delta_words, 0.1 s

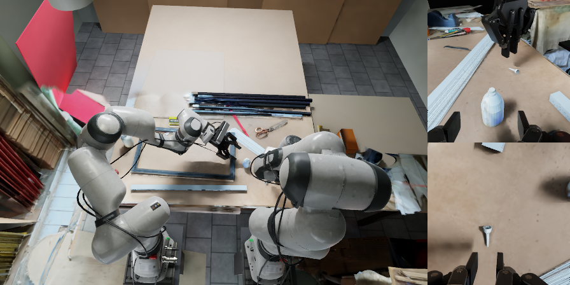R 322 1108 441, 0 100 0, -30 0 95, 25. L 149 1087 560, 80 47 -36, -41 -1 -91, 68. Camera 1169, 2 87 50, 100 -3 0

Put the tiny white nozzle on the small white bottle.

R left 2 down 1 tipaway 0 open 1 L right 2 down 2 close 1
